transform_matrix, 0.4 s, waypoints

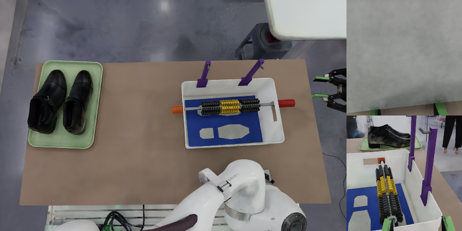R 538 -458 224, 18 97 -19, 98 -17 8, 50. L 280 -257 11, 34 3 -94, -11 99 0, 50. Camera 305 3 847, 23 -1 -97, -2 -100 0
right matrix: -0.048 0.983 0.180 0.538 0.199 -0.167 0.966 -0.458 0.979 0.082 -0.187 0.224; gripper: 0.050
left matrix: -0.934 -0.105 0.343 0.280 -0.100 0.994 0.033 -0.257 -0.344 -0.003 -0.939 0.011; gripper: 0.050

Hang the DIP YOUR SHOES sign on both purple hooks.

right matrix: -0.048 0.983 0.179 0.538 0.198 -0.166 0.966 -0.458 0.979 0.081 -0.187 0.224
left matrix: -0.934 -0.107 0.341 0.257 -0.101 0.994 0.035 -0.258 -0.343 -0.002 -0.939 0.012
